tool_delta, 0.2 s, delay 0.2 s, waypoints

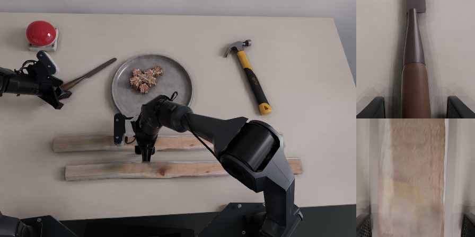R -33 838 269, -19 98 -2, -5 1 100, 65. L -283 840 432, 46 82 35, 63 -3 -77, 44. Camera 854, 9 92 38, 100 -9 0

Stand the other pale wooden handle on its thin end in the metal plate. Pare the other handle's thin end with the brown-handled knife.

R500497502501499501497 L499500501500500500496
